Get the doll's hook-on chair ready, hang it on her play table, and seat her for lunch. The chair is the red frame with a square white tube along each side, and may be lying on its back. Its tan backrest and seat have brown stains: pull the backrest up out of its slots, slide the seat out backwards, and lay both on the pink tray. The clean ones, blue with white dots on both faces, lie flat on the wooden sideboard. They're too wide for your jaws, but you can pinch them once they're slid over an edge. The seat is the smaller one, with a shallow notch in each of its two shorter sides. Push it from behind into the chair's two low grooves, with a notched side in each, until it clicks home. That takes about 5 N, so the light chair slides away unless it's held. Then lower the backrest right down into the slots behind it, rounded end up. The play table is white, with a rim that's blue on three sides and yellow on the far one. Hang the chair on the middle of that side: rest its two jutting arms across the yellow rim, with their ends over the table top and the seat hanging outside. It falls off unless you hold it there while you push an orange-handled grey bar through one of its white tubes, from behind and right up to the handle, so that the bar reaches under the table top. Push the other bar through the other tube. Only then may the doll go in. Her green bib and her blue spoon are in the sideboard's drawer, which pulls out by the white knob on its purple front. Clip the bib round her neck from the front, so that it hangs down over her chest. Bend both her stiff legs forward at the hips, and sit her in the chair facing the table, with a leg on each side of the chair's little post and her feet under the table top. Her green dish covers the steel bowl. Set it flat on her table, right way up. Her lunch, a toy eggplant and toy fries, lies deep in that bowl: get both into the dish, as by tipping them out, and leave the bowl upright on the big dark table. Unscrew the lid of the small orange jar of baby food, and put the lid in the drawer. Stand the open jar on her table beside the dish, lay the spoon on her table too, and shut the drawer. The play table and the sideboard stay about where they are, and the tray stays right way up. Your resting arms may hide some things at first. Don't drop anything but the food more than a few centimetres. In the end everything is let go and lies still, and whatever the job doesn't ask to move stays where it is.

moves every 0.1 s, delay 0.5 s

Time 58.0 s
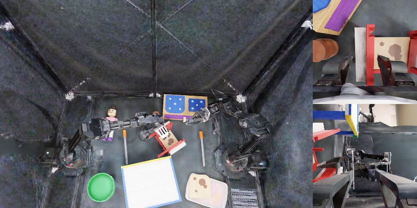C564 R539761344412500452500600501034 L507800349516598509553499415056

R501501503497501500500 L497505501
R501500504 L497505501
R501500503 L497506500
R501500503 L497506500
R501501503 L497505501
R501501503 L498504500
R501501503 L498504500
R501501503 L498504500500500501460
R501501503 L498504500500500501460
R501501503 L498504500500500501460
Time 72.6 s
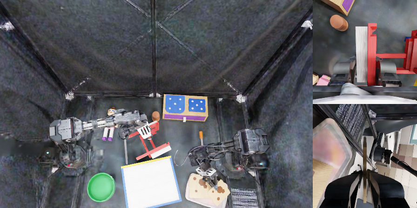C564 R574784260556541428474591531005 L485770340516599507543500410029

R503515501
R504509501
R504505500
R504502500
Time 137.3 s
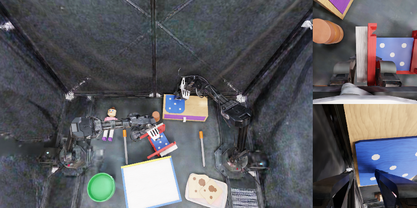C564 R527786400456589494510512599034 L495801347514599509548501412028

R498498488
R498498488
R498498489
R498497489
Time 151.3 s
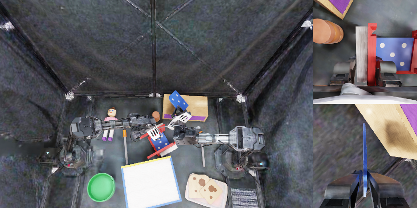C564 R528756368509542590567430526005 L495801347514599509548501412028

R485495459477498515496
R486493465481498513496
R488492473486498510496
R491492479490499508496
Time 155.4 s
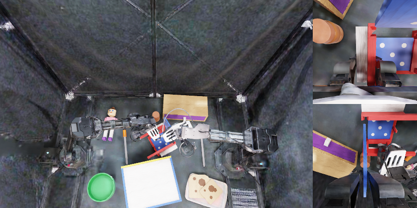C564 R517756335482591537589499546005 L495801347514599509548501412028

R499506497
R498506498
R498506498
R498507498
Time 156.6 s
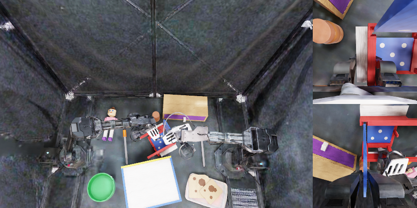C564 R517762334481591537589500546005 L495801347514599509548501412028

R498511498
R498510498
R498510498
R498511498
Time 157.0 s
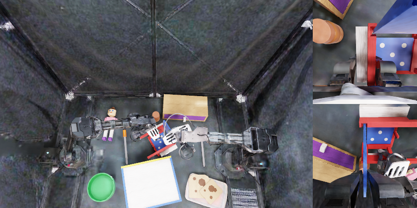C564 R517764334480591537589500546005 L495801347514599509548501412028

R498510498
R498510498
R498512498
R498510498
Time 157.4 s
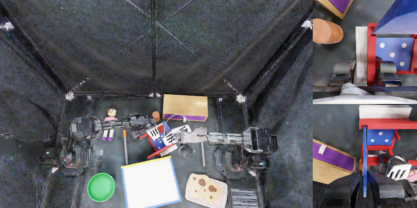C564 R517766334480591537589500546005 L495801347514599509548501412028

R498510498
R498510498
R498510498
R498510498
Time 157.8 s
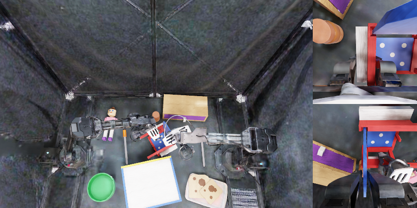C564 R517769334480591537589500546005 L495801347514599509548501412028

R498512498
R498510498
R498510498
R498510498
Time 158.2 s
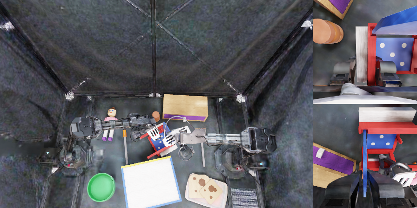C564 R517771334480591537589500546005 L495801347514599509548501412028

R498510498
R498510498
R498510498
R498510498
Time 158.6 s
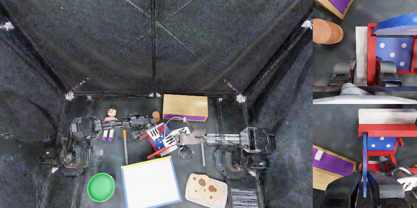C564 R517774334480591537589500546005 L495801347514599509548501412028

R498510498
R498511498
R498510497
R499510498
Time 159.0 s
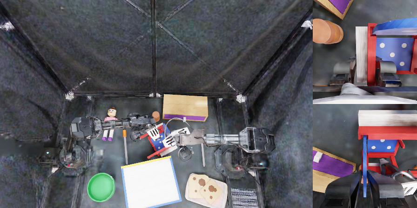C564 R517776334480591537589500546005 L495801348514599509548501412028

R499511498
R498510498
R499510498
R499511498
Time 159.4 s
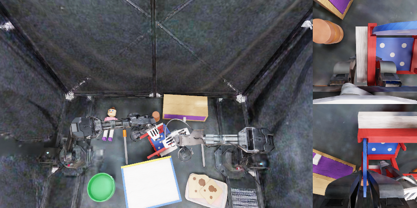C564 R517778334480591537589500547005 L495801348514599509548501412028

R499511498
R498511498
R499511498
R498510498
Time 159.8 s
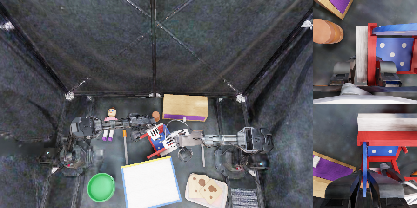C564 R517781334480591538589500546005 L495801348514599509548501412028

R499508498
R499506498
R500500500500500500495
hold
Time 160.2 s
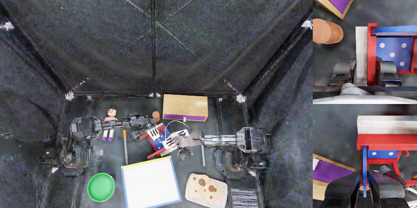C564 R517784334480591538589500547005 L495801348514599509548501412028

hold
hold
R499500499500500500525
R499500499500500500525
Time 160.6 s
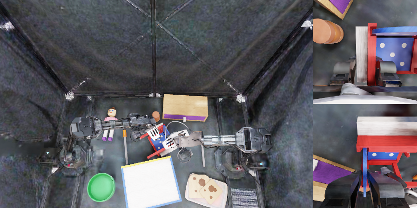C564 R517784334480590538588500547005 L495801348514599509548501412028

R499501499500500501518
R498500500
hold
hold
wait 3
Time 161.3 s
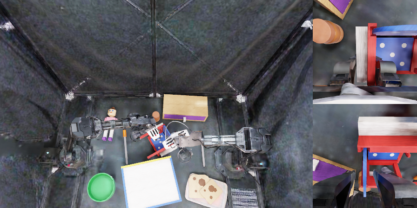C564 R518784334481590538589499547029 L495801348514599509548501412028

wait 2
R500487499
R500473500
R497461502501499501500
R495455505502499503500
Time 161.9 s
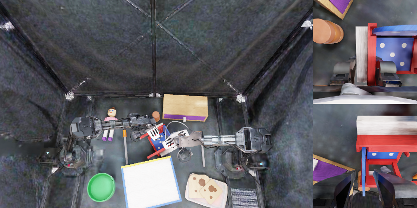C564 R517784334480590538588500547029 L495801348514599509548501412028

R489454528512494509500
R484454549521490514500
R482450562529485517505 L500487501
R484448564533481515505 L501472502501499499490
R487446552535477512505 L504452512503493495490
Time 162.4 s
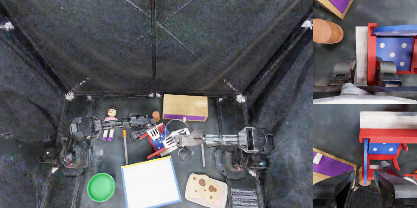C564 R518777335481590539588498547029 L495801348514599509548501412028

R489446542536475509500 L510433523506488489490
R492451524536471504500 L509425524508482487490
R494457513535470500500 L504427521508478487490
R498468499534469496505 L494443501506476491490
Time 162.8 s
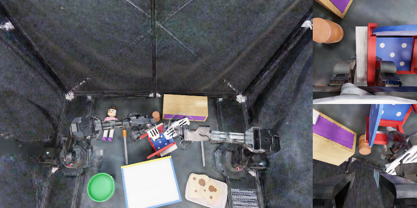C564 R513761351462574556581498558032 L494801347512599509548502412028

R501478490533468492505 L487456484504475493490
R508495479531466486505 L479472461501474497490
R515509472531464480500 L472484446499473499490
R521523469526467478500 L465493439497471501490
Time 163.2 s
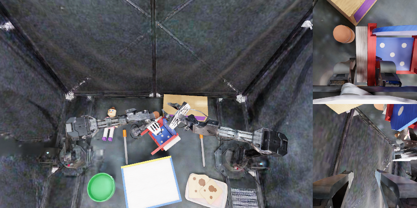C564 R509744364437542565561476575035 L495785353517597515563501423028

R524529471520471479500 L462496438497470502490
R533541471517473476500 L463497442497471502490
R541549472516473472500 L465497445497473502490
R549554474513475470500 L470498452497477501490
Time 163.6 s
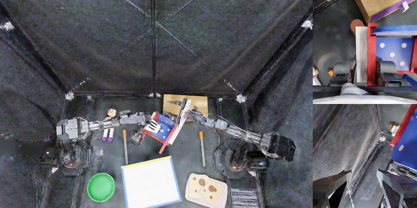C564 R510738359417529548524441577042 L488774346514596523587499451028

R554555478511477470500 L474498458497480501490
R559553481508480470500 L480498467498484500490
R561551483506483469500 L483500474498488500490
R561551484504486468500 L491503482499493499490
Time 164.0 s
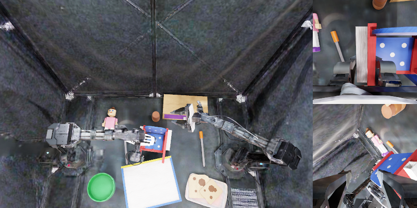C564 R519750347414545524478424561042 L474775325501598522599502489028

R559550485504488466500 L496505487
R555550487506490465500 L500506492
R552550487508490463500 L502506495
R541544493514489466500 L502503497
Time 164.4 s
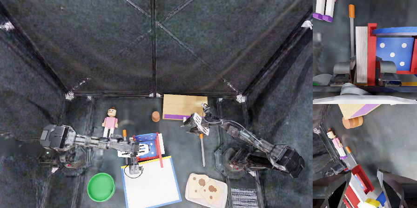C564 R538768338431572509437435541042 L465776310493598517599504516028

R534538500519489468500 L502501498
R520526508522488476500 L502500499
R510516512523487483500 L502499499
R502509513520489490500
